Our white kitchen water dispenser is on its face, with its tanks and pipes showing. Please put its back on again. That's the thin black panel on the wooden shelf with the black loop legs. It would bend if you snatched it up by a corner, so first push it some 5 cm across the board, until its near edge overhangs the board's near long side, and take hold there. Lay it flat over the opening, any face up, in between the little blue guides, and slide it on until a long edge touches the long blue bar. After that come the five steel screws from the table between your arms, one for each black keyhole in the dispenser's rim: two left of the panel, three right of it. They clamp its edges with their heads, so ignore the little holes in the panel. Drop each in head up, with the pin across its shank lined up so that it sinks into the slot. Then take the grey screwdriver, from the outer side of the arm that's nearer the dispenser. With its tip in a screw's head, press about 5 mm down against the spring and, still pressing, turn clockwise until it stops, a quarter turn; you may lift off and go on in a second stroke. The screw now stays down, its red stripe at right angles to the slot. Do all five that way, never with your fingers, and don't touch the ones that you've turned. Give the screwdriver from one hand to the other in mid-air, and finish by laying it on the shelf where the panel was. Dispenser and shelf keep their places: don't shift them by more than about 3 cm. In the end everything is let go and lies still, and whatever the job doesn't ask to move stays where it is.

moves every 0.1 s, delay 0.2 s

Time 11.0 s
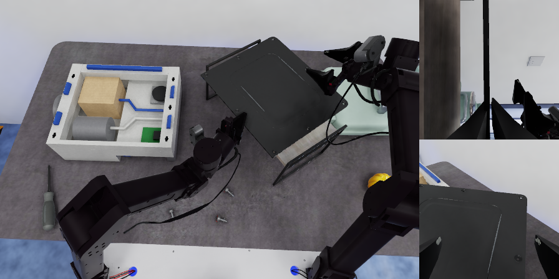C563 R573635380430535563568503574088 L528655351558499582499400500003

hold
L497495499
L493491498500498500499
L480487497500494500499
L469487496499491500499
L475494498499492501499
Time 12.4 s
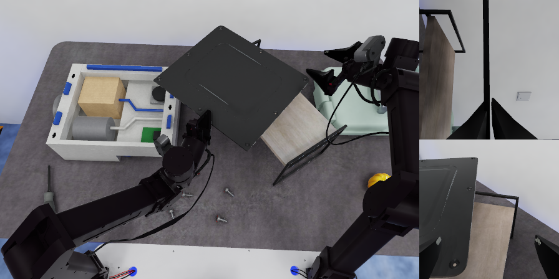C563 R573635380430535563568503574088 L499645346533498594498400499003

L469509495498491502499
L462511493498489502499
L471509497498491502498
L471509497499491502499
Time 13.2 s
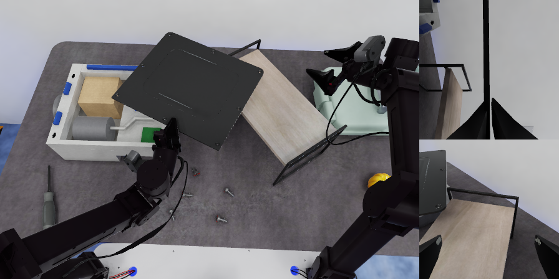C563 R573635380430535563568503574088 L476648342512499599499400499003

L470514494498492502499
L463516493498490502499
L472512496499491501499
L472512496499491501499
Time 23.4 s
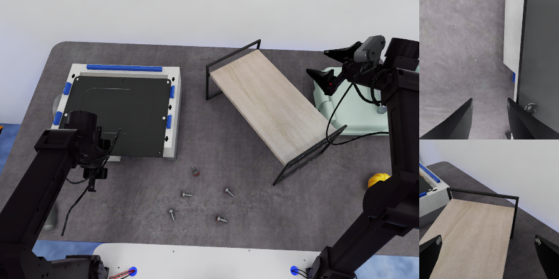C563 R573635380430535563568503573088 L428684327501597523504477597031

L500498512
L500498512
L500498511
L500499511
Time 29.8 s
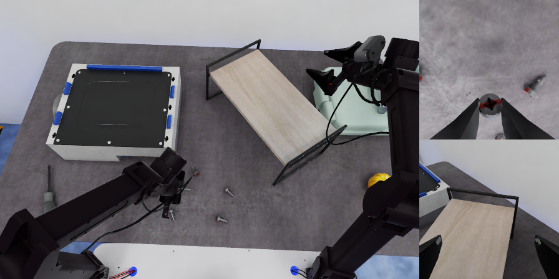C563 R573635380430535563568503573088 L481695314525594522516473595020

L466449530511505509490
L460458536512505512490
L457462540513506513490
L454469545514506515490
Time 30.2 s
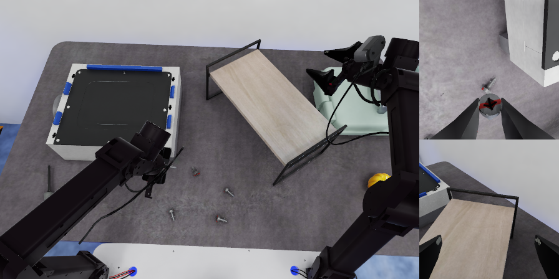C563 R573635380430535563568503573088 L468675326516593534522463590020

L453475547513506517490
L452480549512505519490
L452482551512504520490
L451485552511504521490
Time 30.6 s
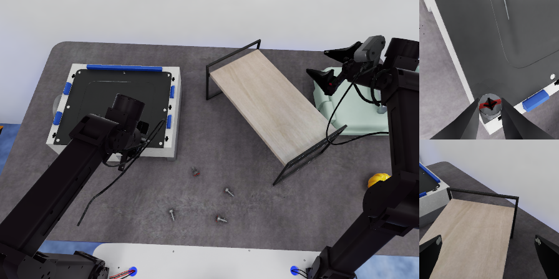C563 R573635380430535563568503573088 L450667343499589546534457584020

L451487553510504521490
L450490554508502522490
L450492554507501523490
L450494554505500524490
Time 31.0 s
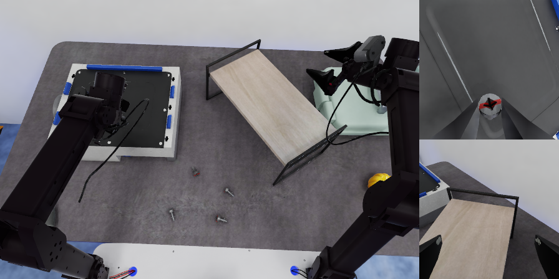C563 R573635380430535563568503573088 L431665362477581554547460579020

L449495554504500524490
L449497553501499524490
L448498552499497524490
L450500550497496523490
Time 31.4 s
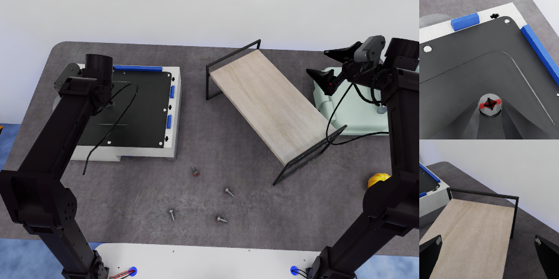C563 R573635380430535563568503573088 L412666382454569555555474579020

L452503548496496522490
L460503539496496519490
L466503531495496516490
L478500521497498510490
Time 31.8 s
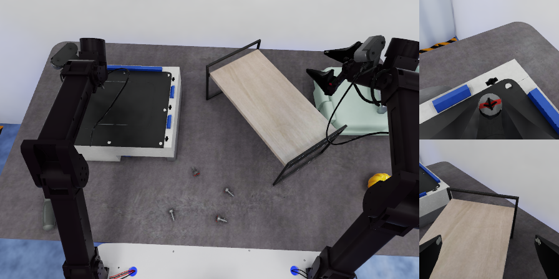C563 R573635380430535563568503573088 L394669399433557548555494584020

L487500512498499506490
L494498506
L498497504
L499498503
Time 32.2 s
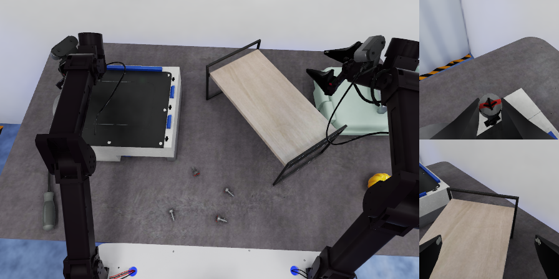C563 R573635380430535563568503573088 L388669404426552544553503585020

L500498503
L500499503
L499499503
L499499502
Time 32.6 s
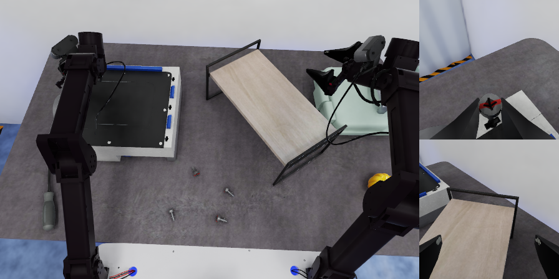C563 R573635380430535563568503573088 L388669405426551544553503585020

L500499502
hold
hold
hold
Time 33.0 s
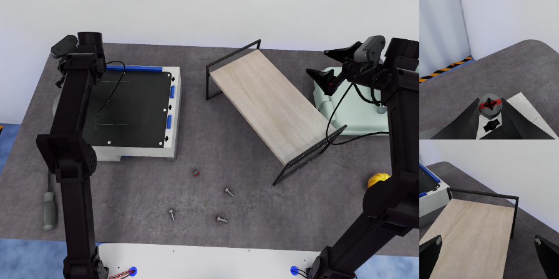C563 R573635380430535563568503573088 L387669405426551544553502585020

L502501500
L502503499
L503506499
L504505499
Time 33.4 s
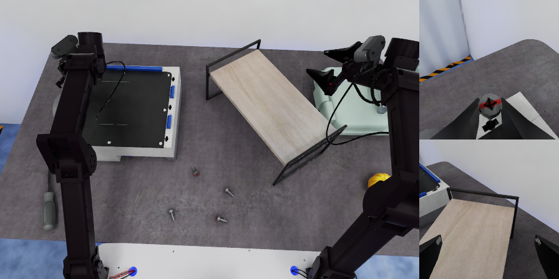C563 R573635380430535563568503573088 L387671405426551544553503585020

L503501499
L502500500
L501502500
L501503500
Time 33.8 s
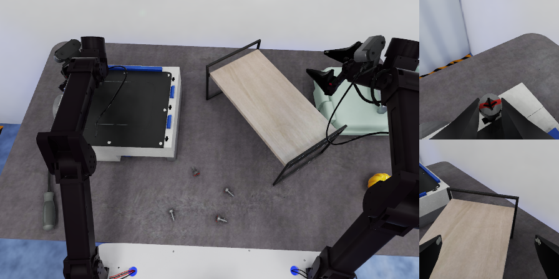C563 R573635380430535563568503573088 L388673405427552544553503585020

L501503499
L501502499
L501502499
hold
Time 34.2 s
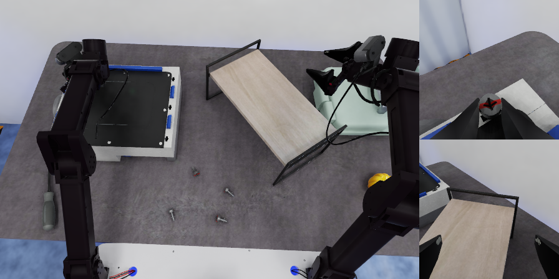C563 R573635380430535563568503573088 L388675405427551545553503585020

hold
hold
hold
L500501499499500499514
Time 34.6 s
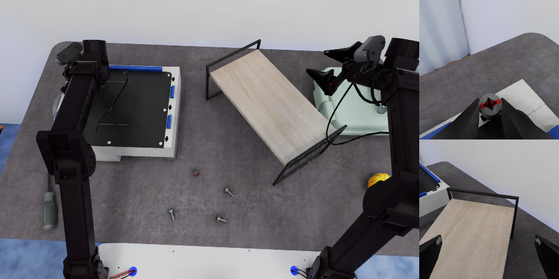C563 R573635380430535563568503573088 L388675405426551545553502585020

L500501499499500500512
L501501499499500500510
hold
hold
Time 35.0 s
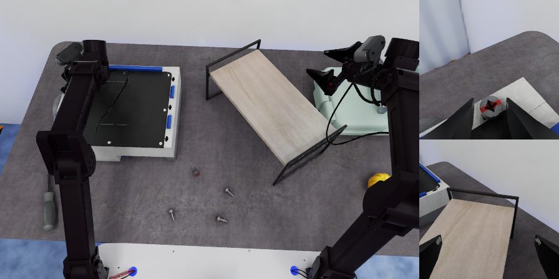C563 R573635380430535563568503573088 L389676404427551544553503585030

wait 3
L501496500
L502493499
L508490492501501497500
L515490486501502495500
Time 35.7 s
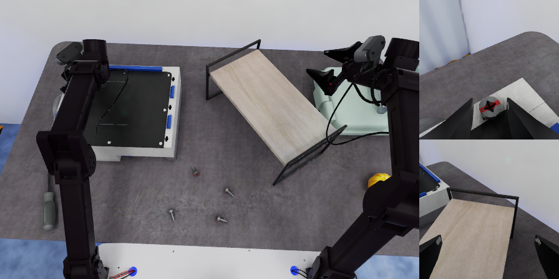C563 R573635380430535563568503573088 L389674404427551545553503585030

L528488477503505489500
L537489470504507485500
L546493463504508481500
L550496459503507479500
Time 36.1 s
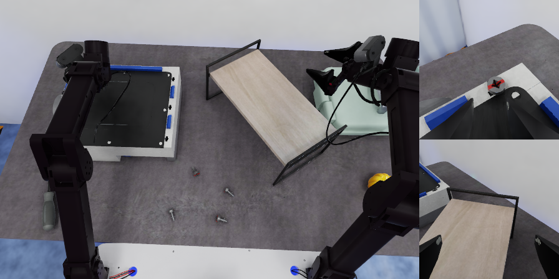C563 R573635380430535563568503573088 L398671396434558548557496582030

L553498456501507477500
L553499454500506476500
L553501453497504476500
L553502452495503477500
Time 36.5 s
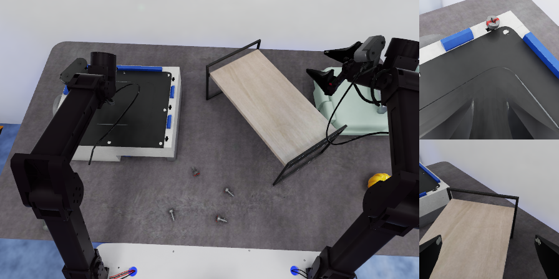C563 R573635380430535563568503573088 L417670379456572554560479577030

L553503450493502478500
L553503449492501479500
L552503450490500480500
L552505449488499480500
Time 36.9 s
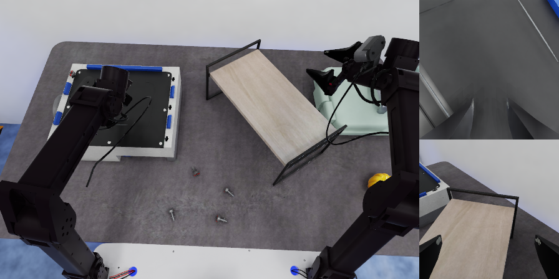C563 R573635380430535563568503573088 L437670361480585549555468577030

L551506448486497482500
L551506447485496483500
L550506447483495485500
L549507447482495486500
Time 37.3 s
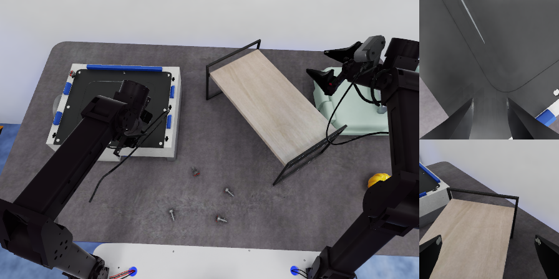C563 R573635380430535563568503573088 L457672343499594535547469583030

L549508448481494488500
L549509448481493489500
L548512448480493492500
L547513448479492494500
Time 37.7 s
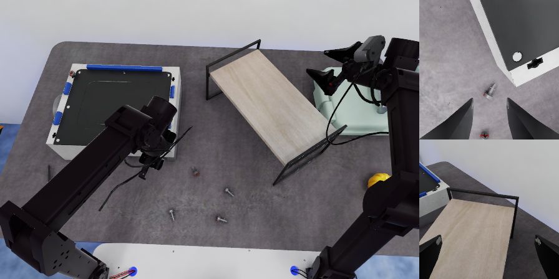C563 R573635380430535563568503573088 L476675325513598514538482591030

L546517449478492496500
L545519450479491497500
L542526453480491499500
L540532457481492501500
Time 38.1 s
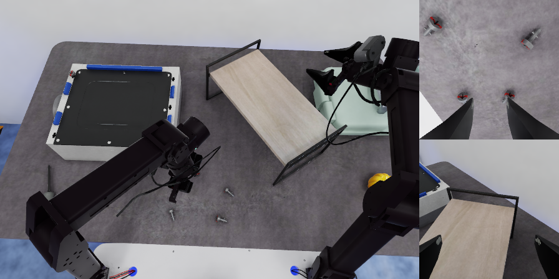C563 R573635380430535563568503573088 L495682307518598491531503595030

L531535465484493502500
L524535472487494502500
L514526483492495501500
L507520490495497500500
